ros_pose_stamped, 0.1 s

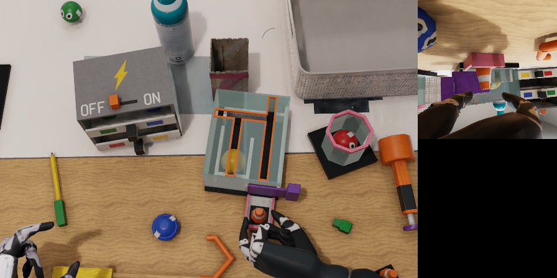R 391 -30 58, 86 27 -43, -27 96 8, 38, tips -17 89 169, -16 150 178, -33 104 137, -39 104 115, -53 104 115. L 316 254 173, 30 -94 16, 72 33 61, 60, tips 41 96 151, 42 176 145, 50 117 107, 63 116 91, 86 113 82. Camera 192 -1 876, 38 6 -92, 2 -100 -6
right_pose: {position: {x: 0.3914, y: -0.0295, z: 0.0584}, orientation: {x: -0.093, y: 0.841, z: 0.105, w: 0.523}}
right_gripper: {position: 0.0384}
right_thumb: {thumb_x: -0.0169, thumb_y: 0.0891, thumb_z: 0.1686}
right_index: {index_x: -0.0159, index_y: 0.1497, index_z: 0.1779}
right_middle: {middle_x: -0.0334, middle_y: 0.1043, middle_z: 0.1367}
right_ring: {ring_x: -0.0389, ring_y: 0.1040, ring_z: 0.1151}
right_little: {little_x: -0.0534, little_y: 0.1041, little_z: 0.1147}
left_pose: {position: {x: 0.3163, y: 0.2540, z: 0.1730}, orientation: {x: 0.532, y: 0.366, z: -0.225, w: 0.729}}
left_gripper: {position: 0.0600}
left_thumb: {thumb_x: 0.0413, thumb_y: 0.0964, thumb_z: 0.1506}
left_index: {index_x: 0.0422, index_y: 0.1763, index_z: 0.1453}
left_middle: {middle_x: 0.0501, middle_y: 0.1167, middle_z: 0.1065}
left_ring: {ring_x: 0.0627, ring_y: 0.1159, ring_z: 0.0913}
left_little: {little_x: 0.0856, little_y: 0.1135, little_z: 0.0820}

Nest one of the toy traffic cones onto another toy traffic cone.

right_pose: {position: {x: 0.3925, y: -0.0301, z: 0.0568}, orientation: {x: -0.089, y: 0.842, z: 0.106, w: 0.522}}
right_gripper: {position: 0.0373}
